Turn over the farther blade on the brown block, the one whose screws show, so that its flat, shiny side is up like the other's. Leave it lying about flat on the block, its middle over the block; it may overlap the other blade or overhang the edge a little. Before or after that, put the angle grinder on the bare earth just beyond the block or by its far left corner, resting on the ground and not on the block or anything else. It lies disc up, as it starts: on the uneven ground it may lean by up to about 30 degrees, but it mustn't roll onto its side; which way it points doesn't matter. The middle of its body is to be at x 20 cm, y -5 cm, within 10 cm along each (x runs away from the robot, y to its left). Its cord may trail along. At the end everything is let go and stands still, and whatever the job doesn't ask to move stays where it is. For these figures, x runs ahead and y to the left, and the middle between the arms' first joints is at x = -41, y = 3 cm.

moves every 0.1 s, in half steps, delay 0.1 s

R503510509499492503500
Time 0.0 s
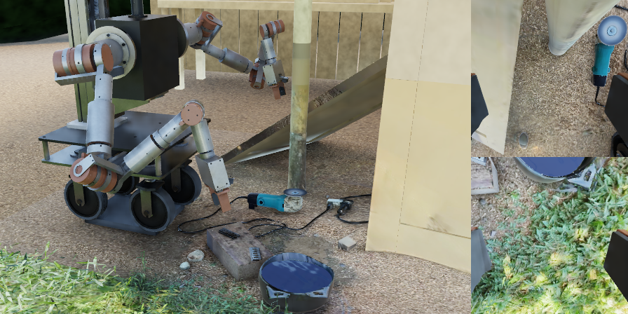C520 R492656581526596490532482407072e413631572 L554626797527596490465500406072e535603864

R506518517500484504500 L499502503
R516536537498468507500 L500502504
R524552553497456510500
R527560562496450512492
R529562566496448512492
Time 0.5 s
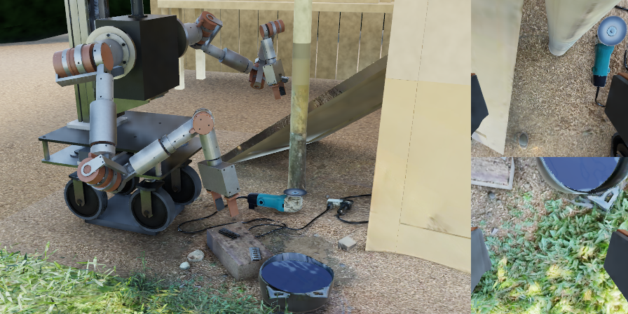C520 R496666591522597495557483419070e416632574 L554626797527596490465500406072e535603864

R529562568496446512492
R529564568497446514494
R531562565497446514493
R531562565496446512494
R531562567496448512493
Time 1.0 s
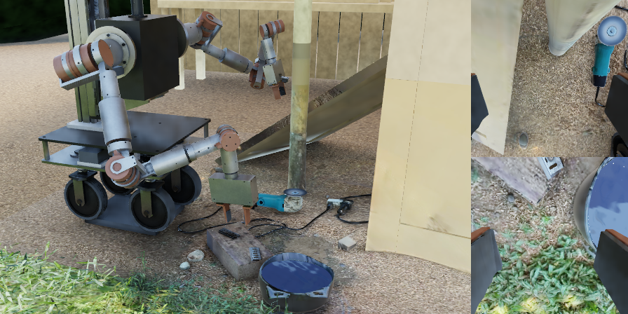C520 R505684609512599500591489459058e426631582 L554626797527596490465500406072e535603864

R531562567496448512495
R531562565498450511494
R528564564498454511495
R525562555499468509500
R522560547498482505500
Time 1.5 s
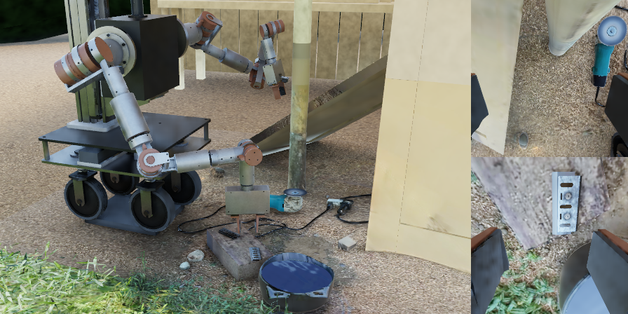C520 R513701626502600501600498504050e440630595 L554626797527596490465500406072e535603864

R513546529499492503500
R507528519
R502514506
hold
R498500494
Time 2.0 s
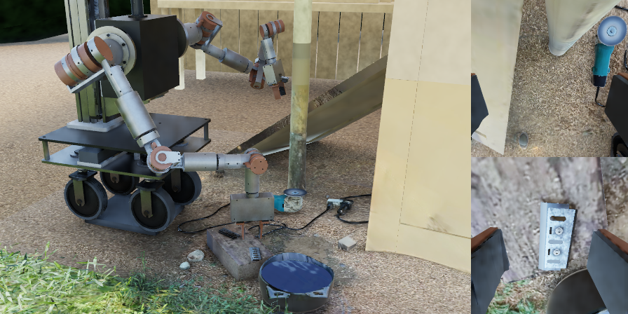C520 R516710633501600500599499511050e444630604 L554626797527596490465500406072e535603864

R498498494
R498500494
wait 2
R502504495
R507510491499502503500
R512524485500504504500
R515532484501506502500
R512534485501506502500
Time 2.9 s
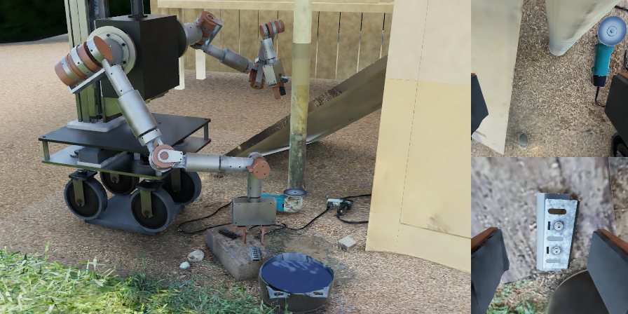C520 R517714630499600500600501508050e446629605 L554626797527596490465500406072e535603864

R508534488
R507526495
R502516499
R500506500
hold
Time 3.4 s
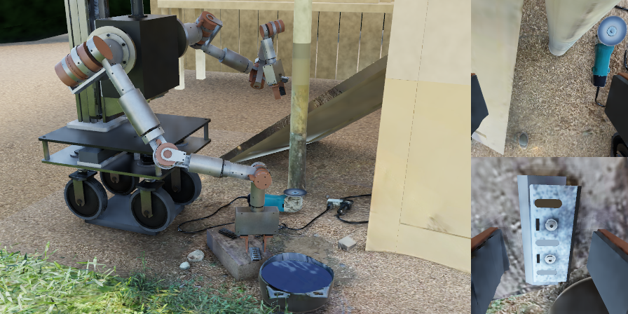C520 R519720628498600500600502507050e448627608 L554626797527596490465500406072e535603864

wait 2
R501506502
R502510506
R500508506
R501504504
R501502502498500501477
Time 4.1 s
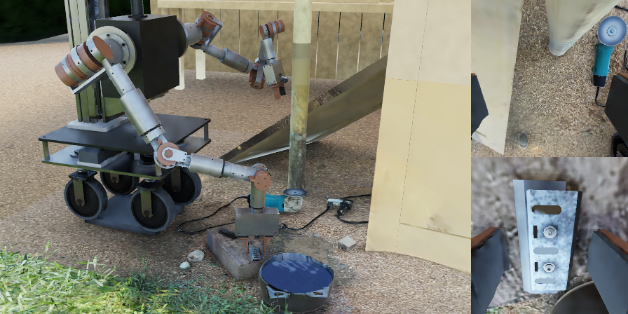C520 R519722629498600500600502507050e449627609 L554626797527596490465500406072e535603864

R500500500498500501477
R500500500500500500491
hold
hold
hold
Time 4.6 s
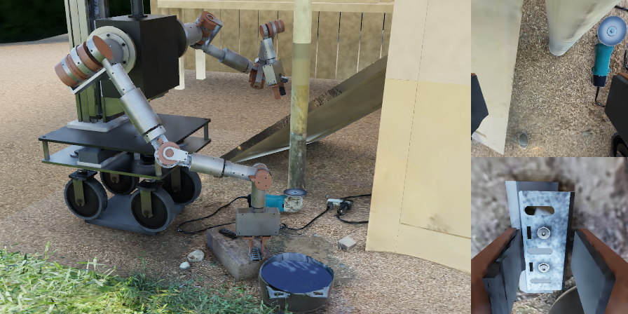C520 R520722629498600499600502507029e450627610 L554626797527596490465500406072e535603864

R500500500500500500492
R500500500500500500492
R500500500500500500493
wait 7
R500498500
R498496494500496500490
R498496488500490500490
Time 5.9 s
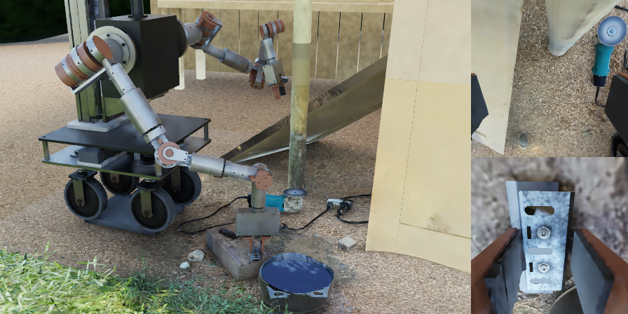C520 R520722629498600499600502507029e449627609 L554626797527596490465500406072e535603864

R495498476500480500504
R492500467500472500500
R491500463500472500490
R491500465500472500490
R494502472500480500504
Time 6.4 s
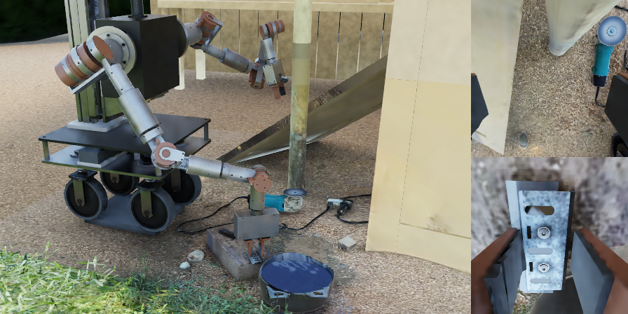C520 R518721622498600499596502529029e448627604 L554626797527596490465500406072e535603864

R496502482500488500500
R499500492500494500490
hold
R500500500500500500504
hold
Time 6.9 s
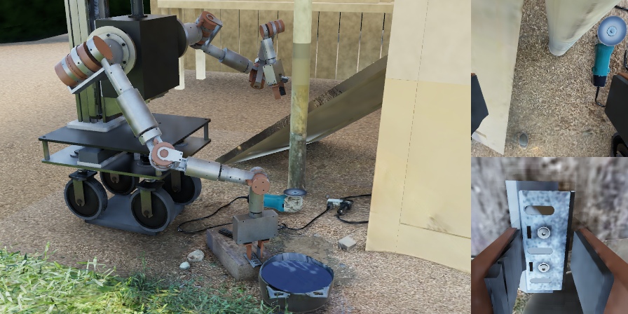C520 R518721619498600499593502536029e447627601 L554626797527596490465500406072e535603864

R498500501500500500509
hold
hold
hold
hold
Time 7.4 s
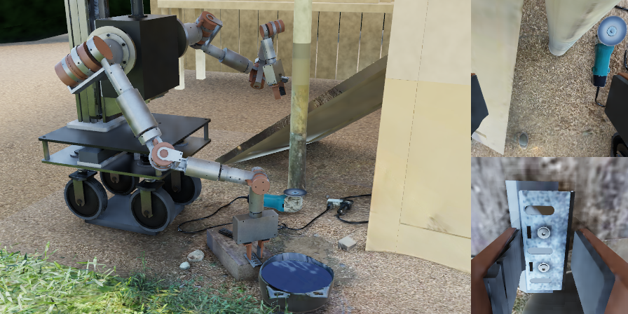C520 R518721619498600499593502536029e446627601 L554626797527596490465500406072e535603864

R500494500500500500518
R500488500501500497519
R497482491505500485508
R492480484510500475500
R479486473514500463500
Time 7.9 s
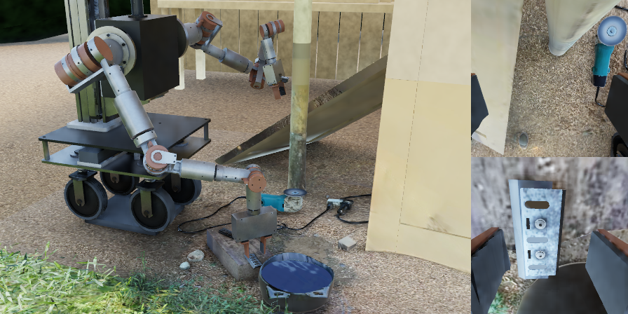C520 R518718619504600501593496537049e443628597 L554626797527596490465500406072e535603864

R478488470519500453500
R468492465520500450506
R468492465520500450506
R468494465519500453505
R469494469517500455500
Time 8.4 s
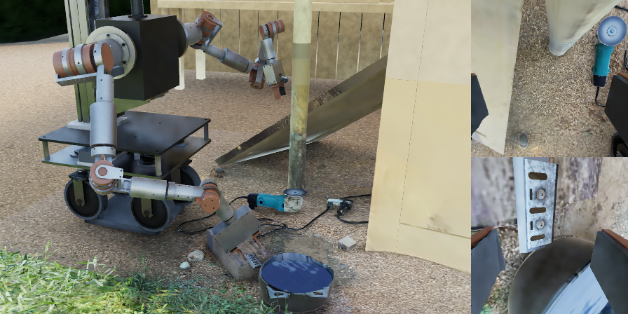C520 R515713612550584520578446531056e407634576 L554626797527596490465500406072e535603864

R475498477512500470500
R479502484508502482500
R491500493504502492500
R493504498
hold
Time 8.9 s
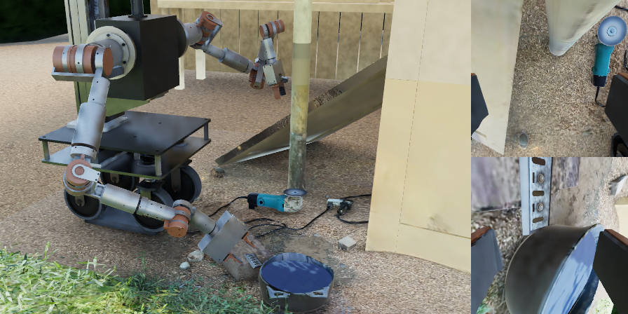C520 R511712608567570526565428526058e392632571 L554626797527596490465500406072e535603864

hold
hold
R506508500
R513516501502502499500
R524532506502504499500
R534542506499504498500
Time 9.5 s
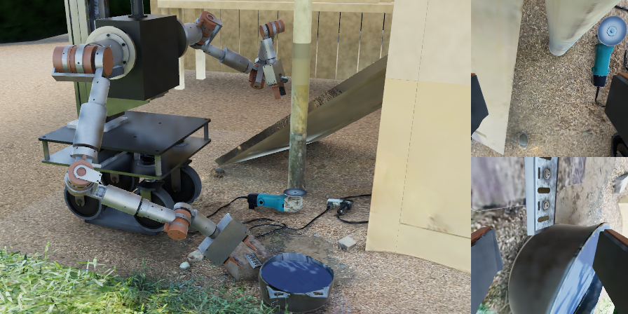C520 R512715607567570525565428525058e394633573 L554626797527596490465500406072e535603864

R539544513
R540542517
R536534517503502501491
R533528513503502501491
R522518509502500499486
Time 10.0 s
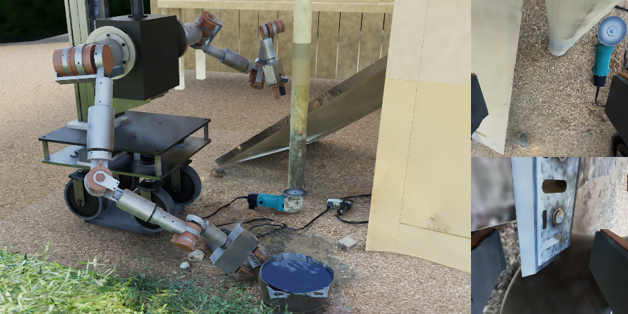C520 R521726610568570524566428524052e403639583 L554626797527596490465500406072e535603864

R514508508502500499488
R506500504500500500484
R503494501500500500487
R502488499500500500483
R504484500500500500486e505486475
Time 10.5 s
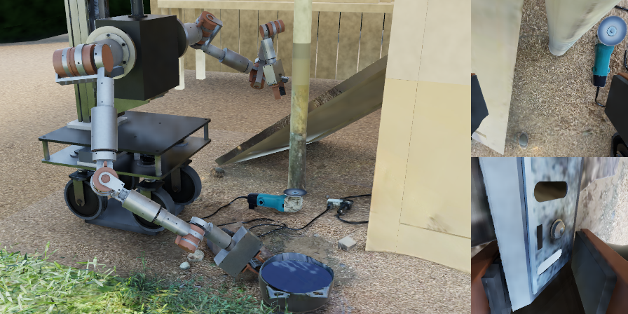C520 R524727611568569525565428523026e406640586 L554626797527596490465500406072e535603864

R503482501500500500485e505484475
R502482499497500499489
R502488499497500499491
R503492501500498500494
R502496499500500500495
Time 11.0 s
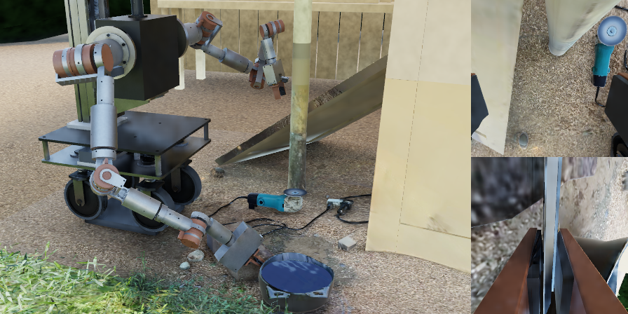C520 R524723611568569524565428523007e407637581 L554626797527596490465500406072e535603864

R502498499500500500495
hold
hold
hold
hold
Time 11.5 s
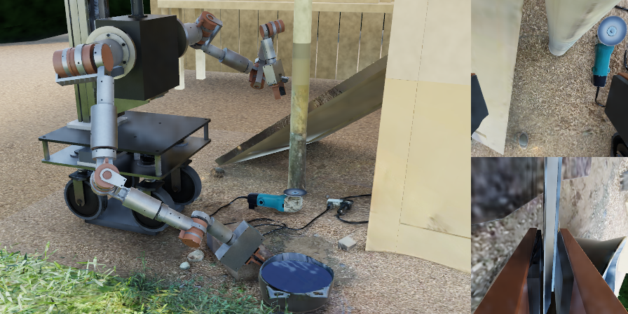C520 R525722612568569524565428523007e407637581 L554626797527596490465500406072e535603864

R499494503503502501495
R498486505
R493482511517518506495
R488480515534534511495
R484486521549550516495
R482492521559560521495
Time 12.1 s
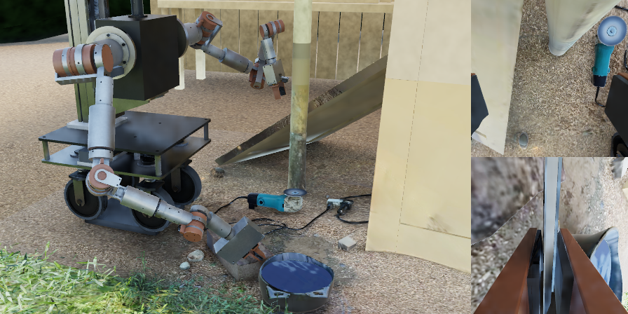C520 R524718614568569524572430497007e404638582 L554626797527596490465500406072e535603864

R482494526561562522495
R481496524564564523495
R481496524564564523495
R482494526563566521495
R483494528563566521495
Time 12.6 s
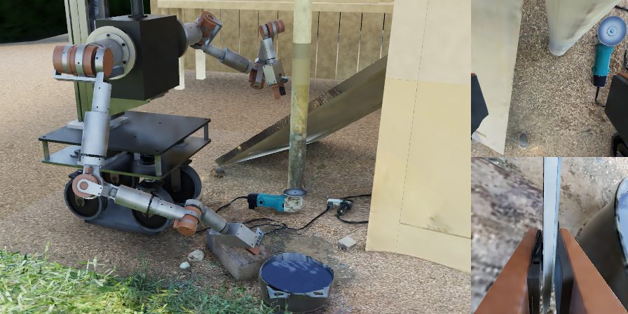C520 R519716620568569524557471423006e395646597 L554626797527596490465500406072e535603864

R483498528564564523495
R487500528564564523495
R490502529563564521495
R488502532565564521495
R490502531566564522495
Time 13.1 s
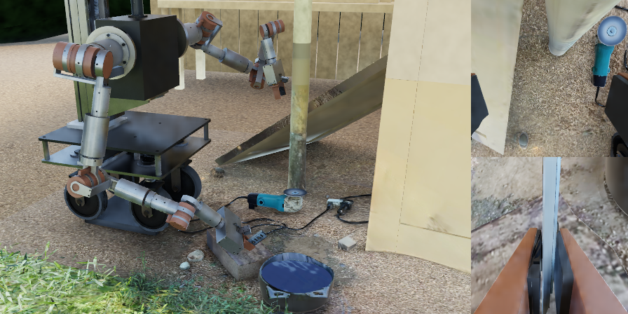C520 R516716627568569524500533406006e391650622 L554626797527596490465500406072e535603864

R490502531564564523495
R490502531563566521495
R490504529561562520495
R491504529558556519495e509488559
R497510520541540513495e499496520
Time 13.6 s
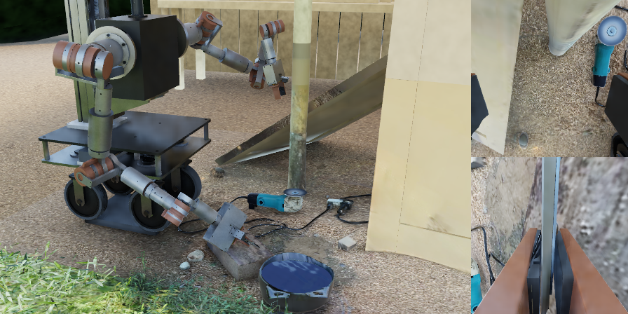C520 R513717635569569524445571456007e394648647 L554626797527596490465500406072e535603864

R496516512522522509495
R498514507510510505495
R501510502e489506476
R500506500e487508471
R497504499
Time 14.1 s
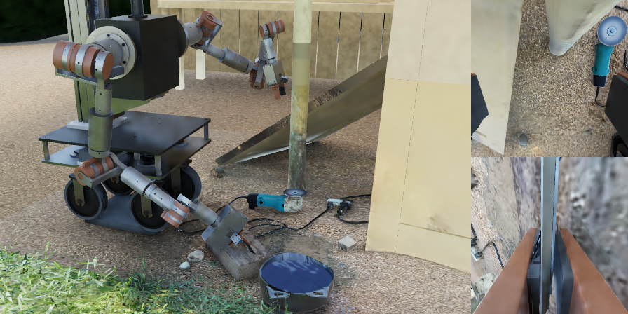C520 R512720637569569524435573477007e393648648 L554626797527596490465500406072e535603864

hold
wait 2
R501498502500500500508
R503496501
R503496501500500500514e492504479
R504494500500500500511e490506474
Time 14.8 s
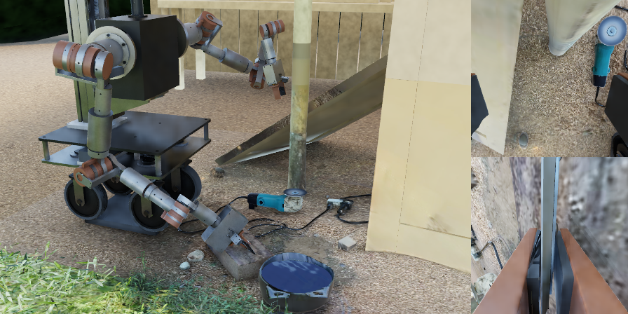C520 R513720637569569524435573477011e392648646 L554626797527596490465500406072e535603864

R494494496500498500507
R483494495
R471498490
R463500486
R456486484e449500478
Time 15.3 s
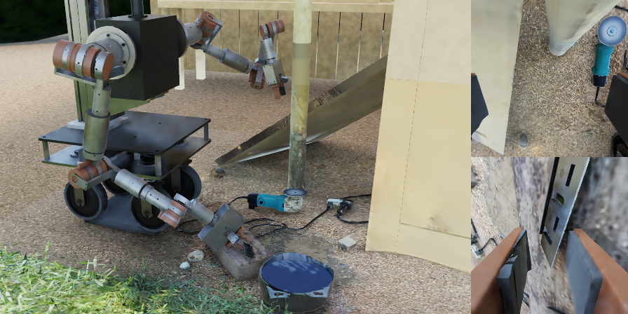C520 R510718636569568525436573477022e389649643 L554626797527596490465500406072e535603864

R451470484e441498479
R444452482
R444436480
R458448484
R470466488
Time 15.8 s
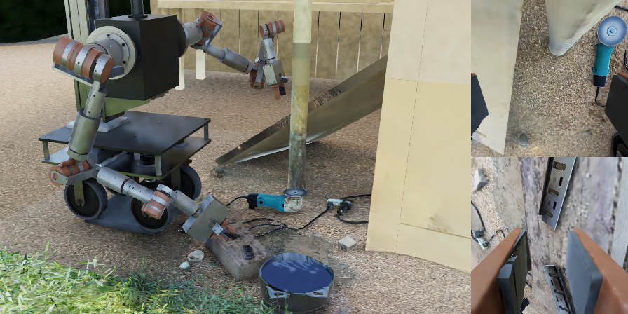C520 R497707632569568525436573477022e374648639 L554626797527596490465500406072e535603864

R485484495
R495496498
hold
hold
L495514491
L487526483499500498500
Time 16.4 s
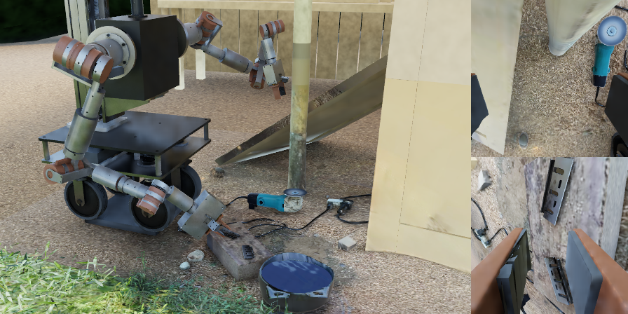C520 R494703630569568525436573477022e371647639 L554626796527596490465501406072e535604863

L474554465499502496500
L466578449498502494500
L457592441497504492500
L454598438497504492500
L452600439498504494500
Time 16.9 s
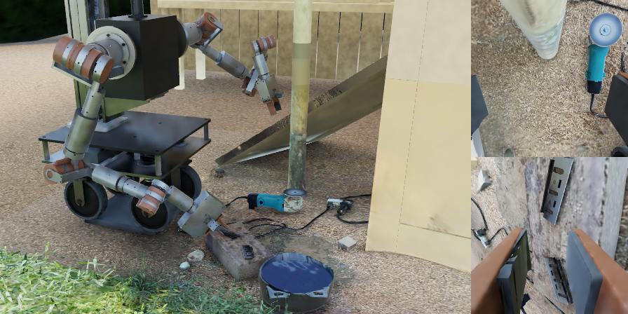C520 R494703630569568525436573477022e371647639 L547643785533594488464500407072e530613859

L452600439498504494500
L452600439498504494500
L451600437498504494500
L453598436498504494500e487524464
L454598438497504492500e496514461
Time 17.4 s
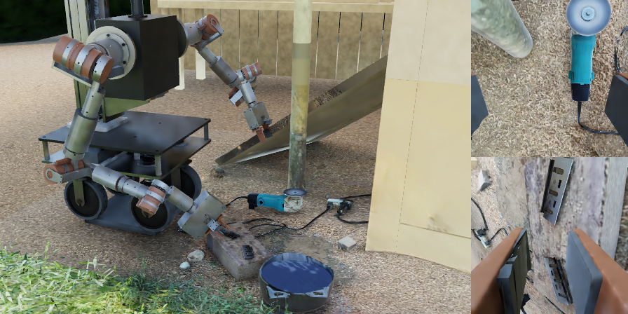C520 R494703630569568525436573477022e371647639 L536669768538591484462500408072e521625850

L459598443497504492500
L458598443498502494500
L471598457500502494500e571454416
L484598468500504496500e560456414
L493594481
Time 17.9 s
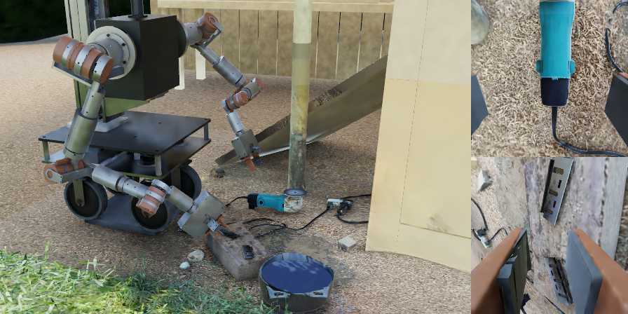C520 R494703630569568525436573477022e371647639 L525696753542589481461498408072e529622835

L498590490
L496566495e515486448
L499542496e512486457
L503518497
L500504500
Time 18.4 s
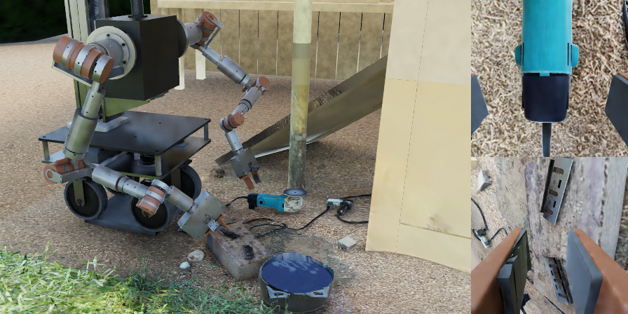C520 R494703630569568525436573477022e371647639 L524713751543588481460499408072e534618822

hold
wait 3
L501514502499502498500
L503526501
L503544501502504499500
L502560499
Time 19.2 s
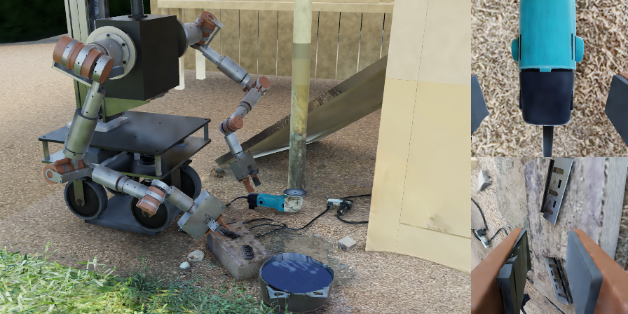C520 R494703630569568525436573477022e371647639 L524718751543588480459499409072e534617819

L504562499e499492445
L506556498e498494448
L511540496499502498492
L513528495499502498492
L513516495500500500494e502490471
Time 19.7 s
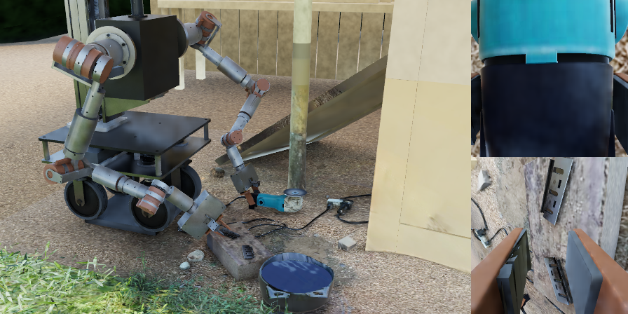C520 R494703630569568525436573477022e371647639 L526731750543588480458500409066e533617809

L511508494e508482465
L509502495502502499460
L503500497500502500460
L502500499500500500460
L500500500500500500460
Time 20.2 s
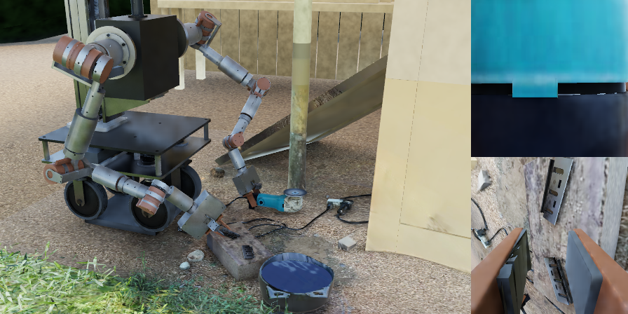C520 R494703630569568525436573477022e371647639 L527733749542588480458499409057e533615805

L499500498500500500460
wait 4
L502490499499500498490
L506480498
L511460496498502494490
L516444492497502491490e525462482
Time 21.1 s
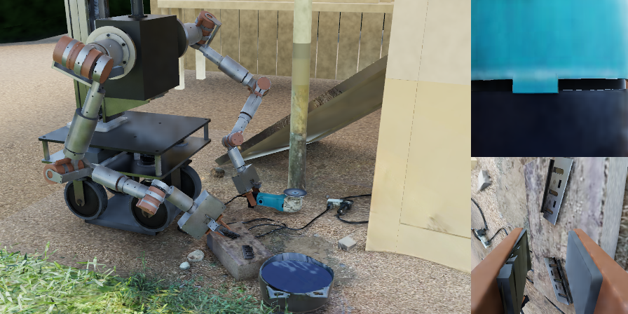C520 R494703630569568525436573477022e371647639 L527732749542588480458500409057e534615805

L519434489495502491490e530452476
L527428486495502491490
L534426483496504489490
L538424482495506487490
L538424471493508488490
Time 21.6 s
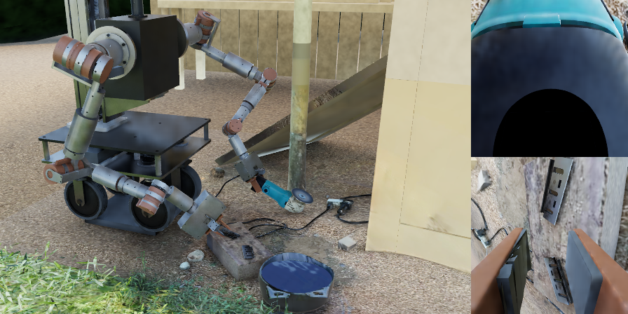C520 R494703630569568525436573477022e371647639 L533713747550583475456500410057e541603802

L540428464493510488490e524442474
L537442437494512489490e514440452
L533456415495516491490
L523466395495520493490
L520472388496520495490
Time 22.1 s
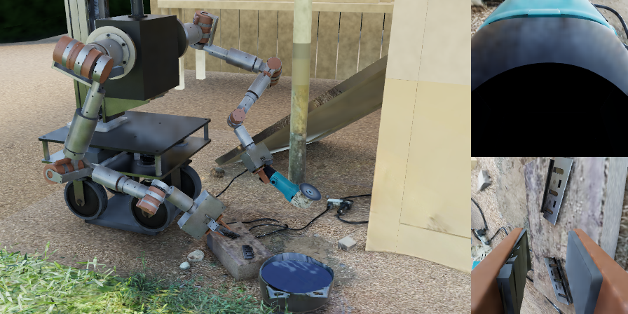C520 R494703630569568525436573477022e371647639 L541699732553578466446500416057e545591795

L518474382498522494490
L520476382496522495490e482466434
L520484386496522495490
L520492388498522494490
L517504391497522497490
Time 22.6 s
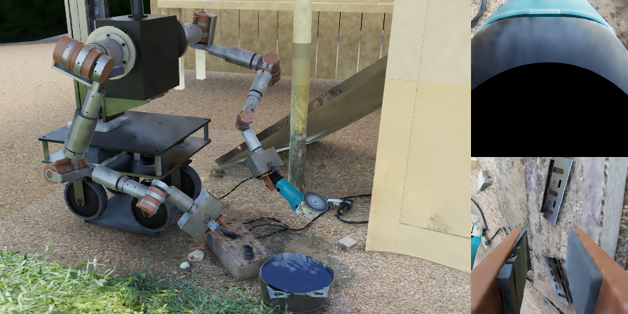C520 R494703630569568525436573477022e371647639 L545695705548575454431500428057e541584781

L515510392497522497490
L517514396497522497490
L516514394497522497490
L516520406499520498490
L515526420499516498490e435538452
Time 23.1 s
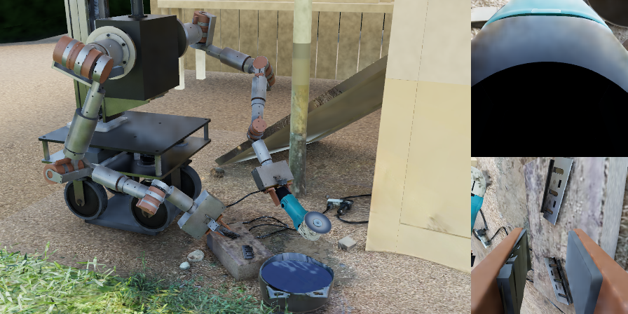C520 R494703630569568525436573477022e371647639 L550700675537573443417499445057e529588766

L510538452499508496490e441554473
L502550478497504499490
L496554501
L495548510
L489544517
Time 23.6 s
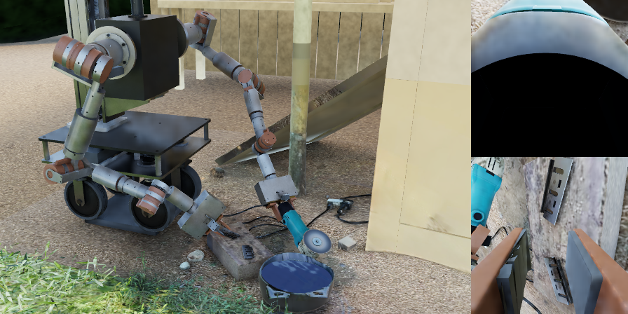C520 R494703630569568525436573477022e371647639 L551711667534572440413500451057e515599760

L488542519
L485544523
L486544525
L485542523
L486540525
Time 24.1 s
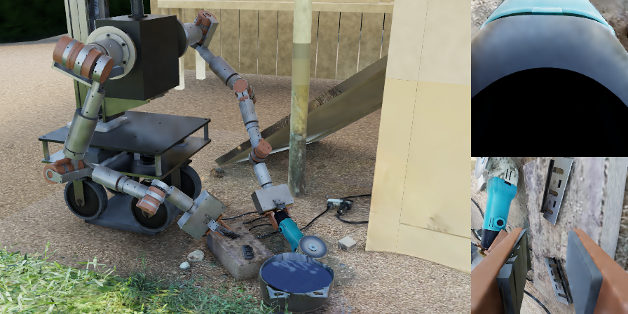C520 R494703630569568525436573477022e371647639 L548722672534572439413500451057e510610764

L487536522
L487532518
L492522514
L496512508
L499506503
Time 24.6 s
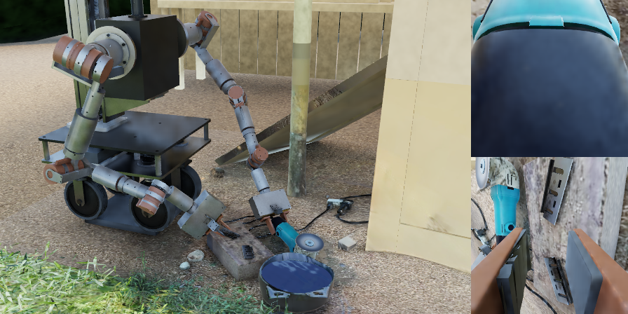C520 R494703630569568525436573477022e371647639 L546728676534572439413500451057e505617767

hold
hold
hold
hold
L500500500500500500508
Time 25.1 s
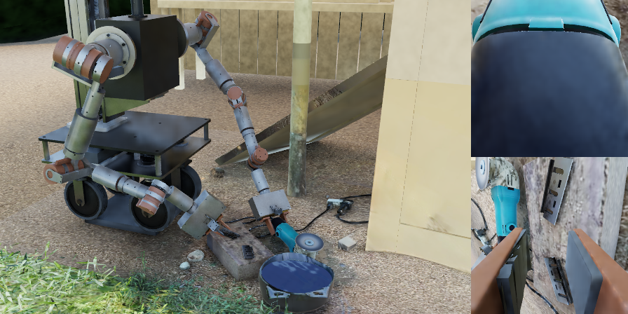C520 R494703630569568525436573477022e371647639 L546729676534572439413500451057e504617767

L498500501
L499500503500500500514
hold
L498500501500500500494
L498500501500500500490
